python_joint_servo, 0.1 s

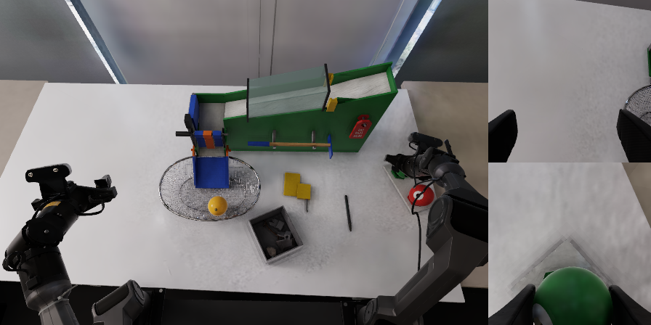R joints -19 119 -74 3 26 -3, 435 -464 42, 38 -15 -91, -35 -94 1, 56. L joints 36 49 -41 -30 44 36, 243 391 266, 75 17 -64, 22 -97 0, 81. Camera 3 0 875, 46 5 -89, 6 -100 -2
right.servo_j([-0.331, 2.074, -1.286, 0.054, 0.462, -0.057])
right.gripper.move(0.056)
left.servo_j([0.633, 0.859, -0.717, -0.523, 0.764, 0.627])
left.gripper.move(0.081)

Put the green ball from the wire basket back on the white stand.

right.servo_j([-0.321, 2.085, -1.286, 0.071, 0.436, -0.066])
right.gripper.move(0.045)
